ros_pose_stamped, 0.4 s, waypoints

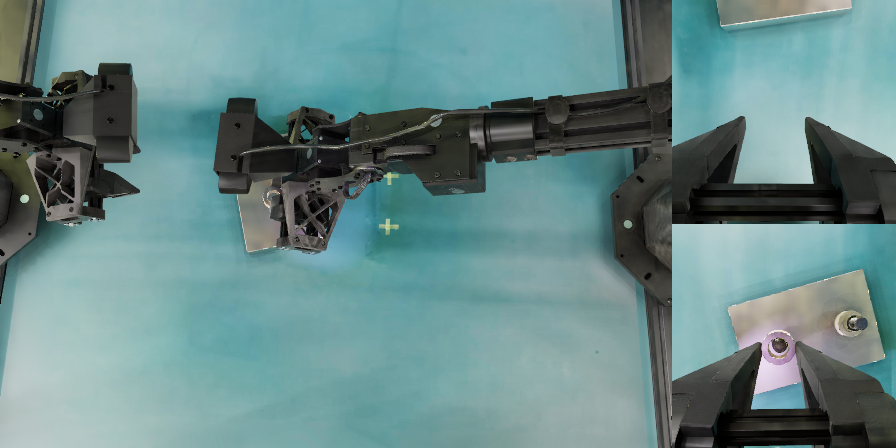R 6 60 103, 1 46 -89, 100 -3 0, 24. L 23 227 132, 3 -41 -91, -99 -10 1, 43. Camera -181 4 786, 22 -2 -97, 3 -100 3
right_pose: {position: {x: 0.0055, y: 0.0604, z: 0.1032}, orientation: {x: -0.696, y: -0.678, z: -0.167, w: 0.165}}
right_gripper: {position: 0.0240}
left_pose: {position: {x: 0.0227, y: 0.2275, z: 0.1322}, orientation: {x: 0.726, y: -0.655, z: 0.153, w: 0.144}}
left_gripper: {position: 0.0427}

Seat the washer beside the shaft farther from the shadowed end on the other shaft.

right_pose: {position: {x: 0.0058, y: 0.0575, z: 0.0967}, orientation: {x: -0.698, y: -0.678, z: -0.165, w: 0.163}}
right_gripper: {position: 0.0123}
left_pose: {position: {x: 0.0227, y: 0.2275, z: 0.1322}, orientation: {x: 0.725, y: -0.655, z: 0.154, w: 0.144}}
left_gripper: {position: 0.0431}
